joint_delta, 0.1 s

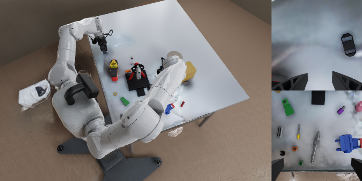R joints 64 -70 -65 -93 90 38 65, 391 -122 334, -5 21 -98, 94 -32 -12, 89. L joints -23 -38 86 -50 97 -12 60, 407 545 69, 6 -18 -98, 59 80 -11, 41. Camera -6 -449 1199, 30 41 -86, 81 -59 0

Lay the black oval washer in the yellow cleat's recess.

L511494500513486470493499
